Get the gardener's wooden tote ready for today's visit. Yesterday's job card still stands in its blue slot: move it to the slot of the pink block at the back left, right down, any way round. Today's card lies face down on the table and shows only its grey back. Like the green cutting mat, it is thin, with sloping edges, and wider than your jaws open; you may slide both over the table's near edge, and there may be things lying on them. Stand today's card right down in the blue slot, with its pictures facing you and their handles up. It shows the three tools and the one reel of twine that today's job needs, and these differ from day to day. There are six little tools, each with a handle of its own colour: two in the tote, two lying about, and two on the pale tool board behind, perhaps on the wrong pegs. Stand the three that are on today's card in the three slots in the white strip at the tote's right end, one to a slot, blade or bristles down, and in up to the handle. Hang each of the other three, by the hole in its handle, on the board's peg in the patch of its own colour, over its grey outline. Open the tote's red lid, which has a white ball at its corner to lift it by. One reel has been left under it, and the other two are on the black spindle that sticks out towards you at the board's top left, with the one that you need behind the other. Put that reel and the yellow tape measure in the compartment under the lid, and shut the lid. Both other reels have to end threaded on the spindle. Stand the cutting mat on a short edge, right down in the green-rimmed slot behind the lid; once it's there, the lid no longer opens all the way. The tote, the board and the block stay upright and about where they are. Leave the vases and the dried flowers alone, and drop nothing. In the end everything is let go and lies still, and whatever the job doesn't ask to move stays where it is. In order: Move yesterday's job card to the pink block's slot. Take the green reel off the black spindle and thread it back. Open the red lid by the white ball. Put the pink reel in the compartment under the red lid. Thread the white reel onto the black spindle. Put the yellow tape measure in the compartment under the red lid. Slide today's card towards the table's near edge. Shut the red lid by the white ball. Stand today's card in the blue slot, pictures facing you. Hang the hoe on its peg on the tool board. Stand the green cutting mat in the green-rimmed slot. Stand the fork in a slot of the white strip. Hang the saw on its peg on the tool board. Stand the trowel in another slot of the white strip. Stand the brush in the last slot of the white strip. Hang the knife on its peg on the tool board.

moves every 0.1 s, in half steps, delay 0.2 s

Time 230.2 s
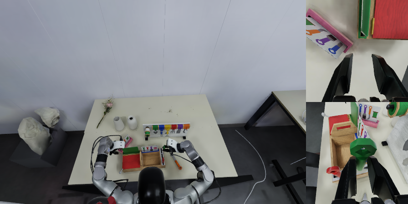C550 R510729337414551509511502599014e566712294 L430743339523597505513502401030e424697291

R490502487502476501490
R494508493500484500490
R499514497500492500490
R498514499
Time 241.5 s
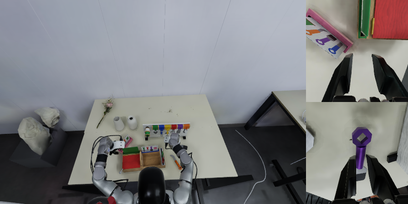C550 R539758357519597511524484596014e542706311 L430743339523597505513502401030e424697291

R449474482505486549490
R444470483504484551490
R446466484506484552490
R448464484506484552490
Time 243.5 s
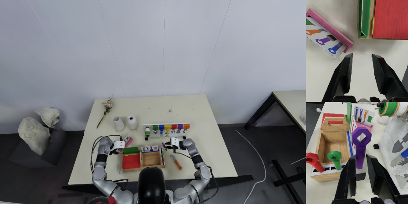C550 R513733345408538510507489599014e564715296 L430743339523597505513502401030e424697291

R490486492504496523490
R499498497502500511490
R499504497500500511490
R499504497501500509490
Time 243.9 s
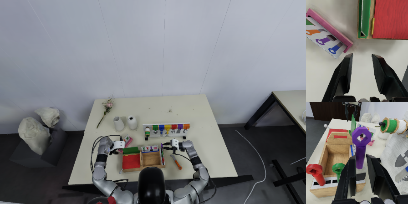C550 R510731343403522507504487599014e563719295 L430743339523597505513502401030e424697291

R499500497502500507490
hold
R500496496
R500498496
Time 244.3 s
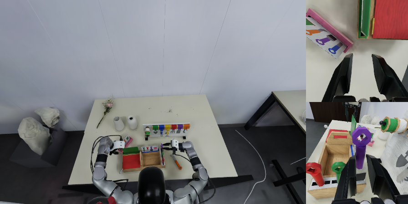C550 R510732343402520507504487599014e562721295 L430743339523597505513502401030e424697291

R499496497
R498494499
R498494499
R498496499
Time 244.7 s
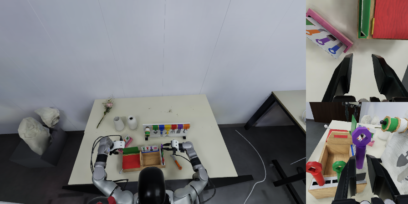C550 R510732343402520507505487599014e562721295 L430743339523597505513502401030e424697291

hold
hold
hold
hold
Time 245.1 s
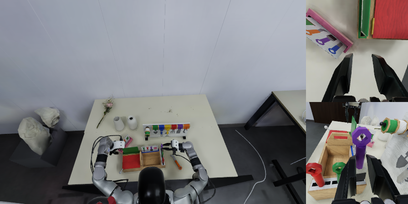C550 R509732343402519507505486599014e562721295 L430743339523597505513502401030e424697291

hold
R502504501
R502508501
R502512501499502502490
R502514501
R498512499
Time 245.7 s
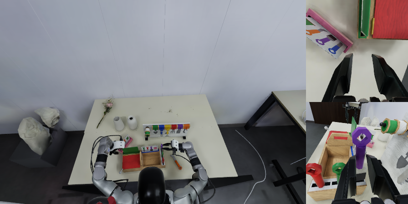C550 R509732343402518507505486599014e562722295 L430743339523597505513502401030e424697291

R496508499
R498512499495500496490
R499512497493498497490
R499516502489500496490
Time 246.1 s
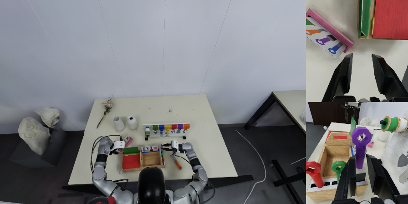C550 R509733342402516508506487599014e562723294 L430743339523597505513502401030e424697291

R500516506489500496490
R499512508491500496490
R500508504
R501504503
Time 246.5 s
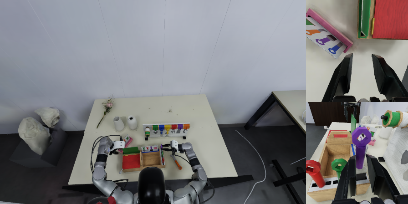C550 R509735343402518507506492600014e561723295 L430743339523597505513502401030e424697291

hold
hold
hold
hold
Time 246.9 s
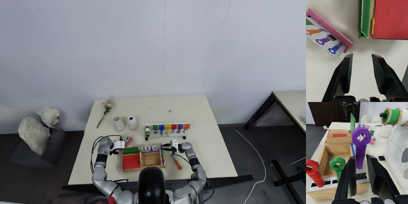C550 R509736343402518507506494600014e561723295 L430743339523597505513502401030e424697291

hold
hold
R501512503496498499490
R502522507493498497490
R501534509493498497490
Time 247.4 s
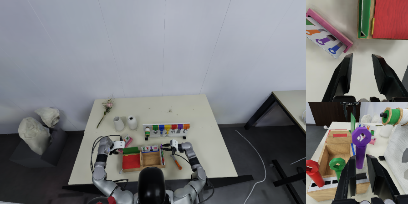C550 R509736343402518507506495600014e560723296 L430743339523597505513502401030e424697291

R502538507494498498490
R501540503
R502540501
R502534501
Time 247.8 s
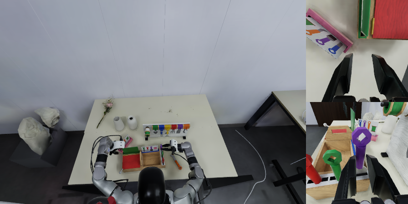C550 R509741345402519504504499600014e557724298 L430743339523597505513502401030e424697291

R503530499
R501518498
R501508498
R499504497499500497517
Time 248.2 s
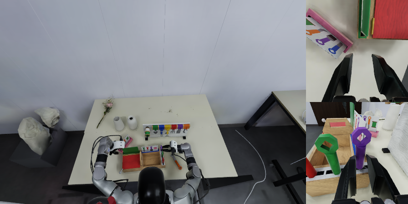C550 R509746345402519505505499600014e554726299 L430743339523597505513502401030e424697291

R499504497499500497517
R499504497499498497514
R501506496
R503506499
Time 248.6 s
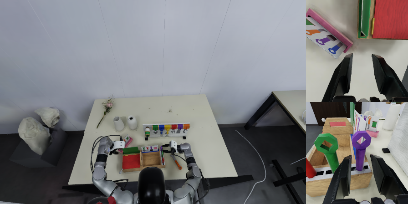C550 R509746345402519504504499600029e554726299 L430743339523597505513502401030e424697291

hold
hold
R525496501
R550492504503498499500
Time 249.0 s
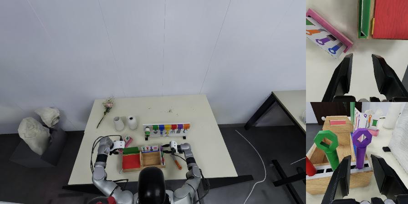C550 R509747345402520504504499600030e554726299 L430743339523597505513502401030e424697291

R546492498511494489500
R530494490521488480500
R514500480525480473500
R508506475525476469500
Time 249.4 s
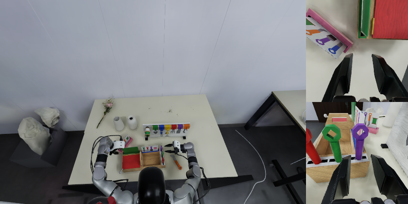C550 R515746345403524502501496600030e555724300 L430743339523597505513502401030e424697291

R509506478527474470500
R509506478527474470500
R508508479528474472500
R512510481528476472500e517470500
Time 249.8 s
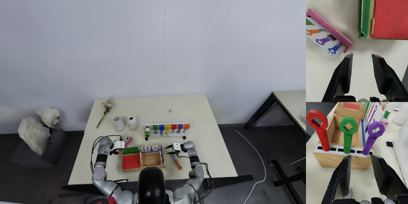C550 R517746341409541494485482597030e558721299 L430743339523597505513502401030e424697291

R511508483528476472500e514468501
R512510481525476473500
R507510481524474477500
R512512485527474474500
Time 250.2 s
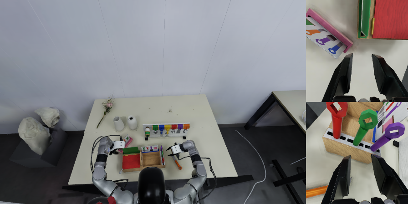C550 R519747338419558489466471590030e560717299 L430743339523597505513502401030e424697291

R513510488529474475500
R516510487529474475500
R515510489528472477500
R517512489528472477500
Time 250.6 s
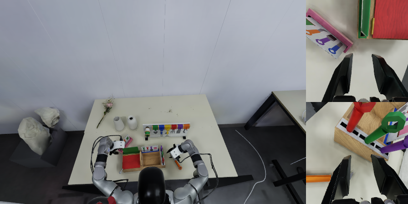C550 R521749335431571486448464577030e562714298 L430743339523597505513502401030e424697291

R516512491530472477500e510474495
R519512490530472477500e511472494
R520514488528472479500
R518516488525472480500
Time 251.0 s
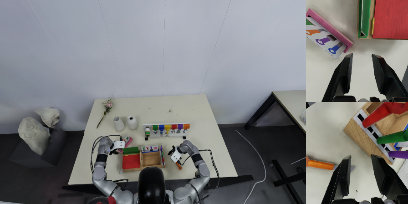C550 R524751333445583489430461560030e564711297 L430743339523597505513502401030e424697291

R519512490527470480500
R518512492527470480500
R517510494527468480500
R520510493527468480500
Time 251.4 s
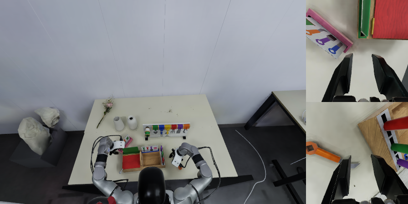C550 R527753330457590493416463540030e565708296 L430743339523597505513502401030e424697291

R522510493524468482500
R522510493524468482500
R522510493524468483500
R524510494524466483500
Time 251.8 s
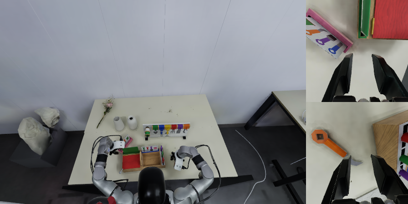C550 R530755328469595499406470516030e567707294 L430743339523597505513502401030e424697291

R524508494524464483500
R524506494522464483500
R526506495520464482500
R523504496517464483500
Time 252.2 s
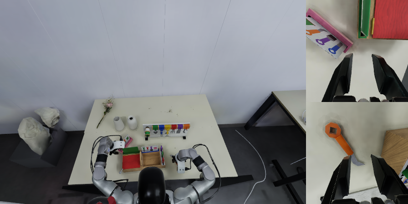C550 R533757327478597506403479491030e568707293 L430743339523597505513502401030e424697291

R518502498513476490500
R518502498511478489500
R518502498509478488500
R517502496509478488500
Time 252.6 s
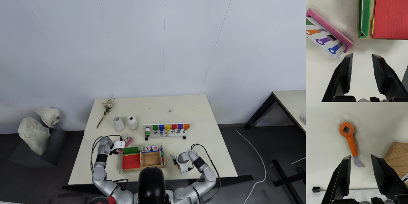C550 R536757325484598511405488470030e569707291 L430743339523597505513502401030e424697291

R517502496509476488500
R519500496509474488500
R520500497507476488500
R513500499504486491500
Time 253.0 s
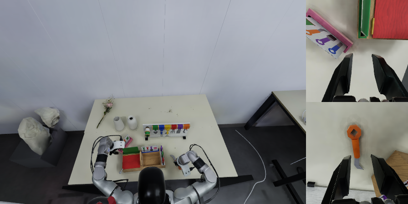C550 R538758324489598514410496456030e569707291 L430743339523597505513502401030e424697291

R506500500501496496500
hold
hold
hold
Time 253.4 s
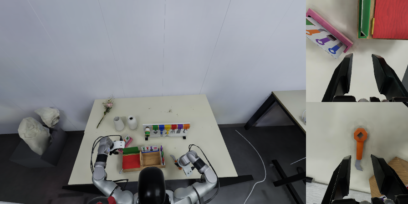C550 R539757323492599515415501448030e569708291 L430743339523597505513502401030e424697291

R500520506
R496540511
R495550513500504500500
R500548517503506499500
R501534513503506499500e496508505
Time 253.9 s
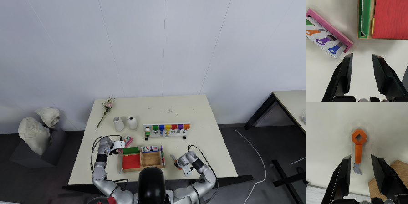C550 R538762324491599514415500447030e569710291 L430743339523597505513502401030e424697291

R502524511e499496504
R506512507
R502508501
R504504500500502500470
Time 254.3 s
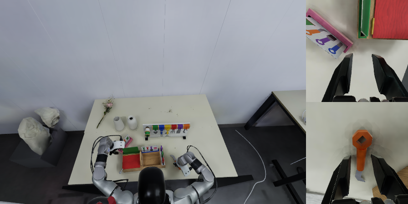C550 R538767326492598515414501449030e567713292 L430743339523597505513502401030e424697291

R504504500500502500470
R506504500499502497484
R507504498499500497488
R505504498499500497488
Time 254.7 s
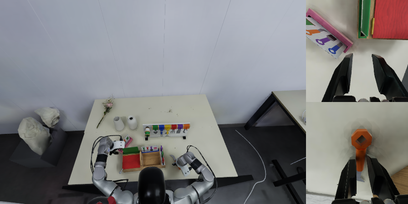C550 R537767326491598515414500449014e568713292 L430743339523597505513502401030e424697291

R504502500501500498488
R504484500
R504466500
R500452496
R489446496
R490464494496498505490
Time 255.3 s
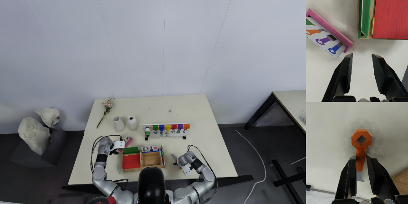C550 R540764327494598517413503450014e568711292 L430743339523597505513502401030e424697291

R490482494
R493496495
R494496500
R494494500
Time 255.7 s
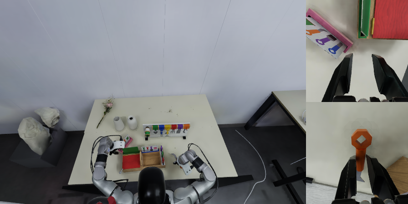C550 R539759326494599516414502449014e568707292 L430743339523597505513502401030e424697291

R494494500
R493494502
R496496500
hold
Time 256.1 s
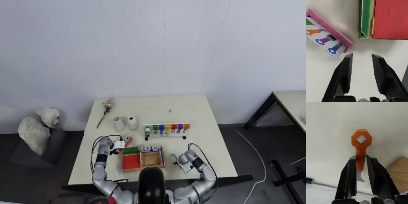C550 R539759326493599515414502449014e568707292 L430743339523597505513502401030e424697291

hold
hold
hold
R503496508498512512490
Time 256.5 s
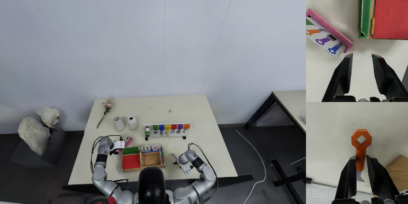C550 R538759326492599515414501449014e568707292 L430743339523597505513502401030e424697291

R506492513493524523490
R510490519491532529490
R512490520491534529490
R512490518490534531490
R511490515490534531490
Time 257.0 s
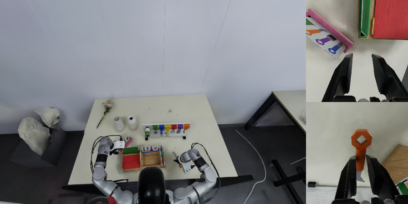C550 R538757328480597513409486461014e569707291 L430743339523597505513502401030e424697291

R511490517490534531490e505486493
R511490517490534531490e504484495
R507490516490534532490
R505492515489532534490
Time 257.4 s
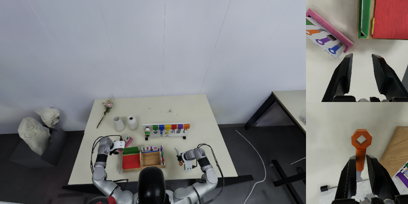C550 R541755331466593514407468481014e570706290 L430743339523597505513502401030e424697291

R504488517489534534490
R508490514487534534490
R502490511486532535490
R504490512486532535490
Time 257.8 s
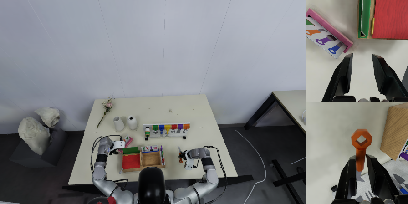C550 R542753334452586518413451502014e570705289 L430743339523597505513502401030e424697291

R504490512486532535490
R504490512488534536490
R503490514488534536490
R502488516488532536490
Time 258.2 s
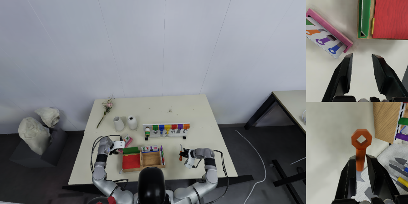C550 R544751337440576524427435522014e570706290 L430743339523597505513502401030e424697291

R506486517489534534490
R505488515489532534490
R507486516489534534490
R508486518489534534490
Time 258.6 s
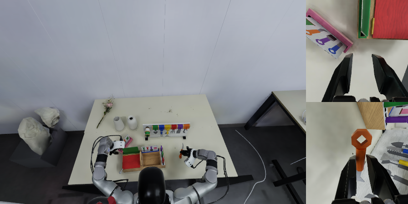C550 R544749340431564532447424538014e570708290 L430743339523597505513502401030e424697291

R506488517488534536490
R510484519489536534490
R512484520489536534490
R507484520489534534490
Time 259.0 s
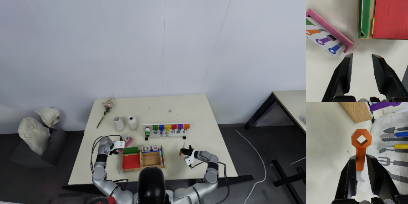C550 R545747343427552543472419551014e571710288 L430743339523597505513502401030e424697291

R507484520491534535490
R512484520489534534490
R512484520489534534490
R511484521491534535490
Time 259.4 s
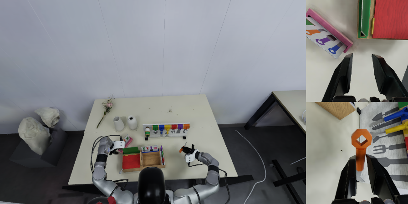C550 R546745346428541555499419559014e572710285 L430743339523597505513502401030e424697291

R512486520489536534490
R512486520489536534490
R512486518489536534490
R512488518489534534490
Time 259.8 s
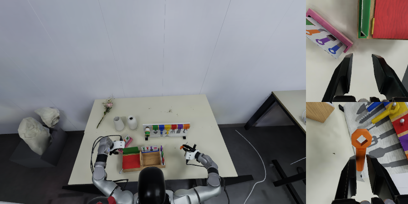C550 R548742349433531567527425561014e573709282 L430743339523597505513502401030e424697291

R512488518489534534490
R514488518489534534490
R514488518489536534490
R514490518489536534490
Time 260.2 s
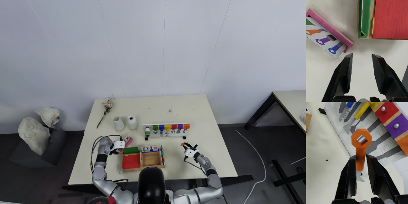C550 R549739352442522578553437557014e574707280 L430743339523597505513502401030e424697291

R512490518489534534490
R515490517489534534490
R515488517489534534490
R515488517489534534490
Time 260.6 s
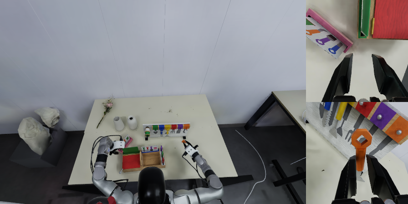C550 R550737355455517588575453547014e575706279 L430743339523597505513502401030e424697291

R513490516490534532490
R512486518490534532490
R512484520490532532490
R512484518490532532490
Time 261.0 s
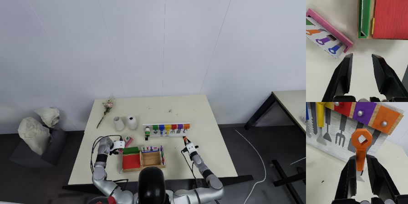C550 R552736358471516595590472532014e575705279 L430743339523597505513502401030e424697291

R512486518490534532490
R509486516491532533490
R505490521495522524490
R500494522497512514490
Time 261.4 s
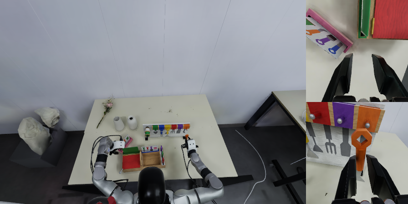C550 R554733361488518598599491513014e574705280 L430743339523597505513502401030e424697291

R500496522500506506490
R505494519499506504490
R502494518
R502494518
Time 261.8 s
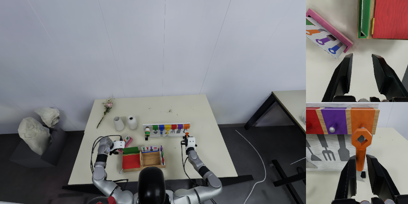C550 R554732365494519598600501506014e573706282 L430743339523597505513502401030e424697291

R500496517
R501496513
R500496506
R499494504
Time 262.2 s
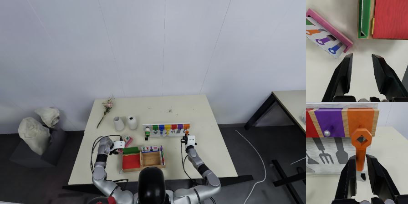C550 R554732367496521598600502504014e573707284 L430743339523597505513502401030e424697291

R497492501
R497492501
R497492501
R499494502
R499496502
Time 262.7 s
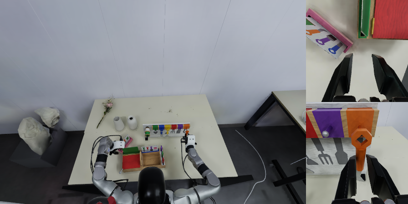C550 R554732368496521598600502504014e573708284 L430743339523597505513502401030e424697291

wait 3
R499498502
R500498504
R500498506
R500500506
R500502506
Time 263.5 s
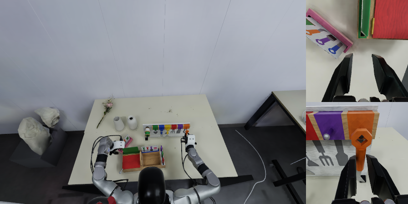C550 R554731368496519598600502504014e572708284 L430743339523597505513502401030e424697291

R500502506
R502502507
R502502507
R501502509
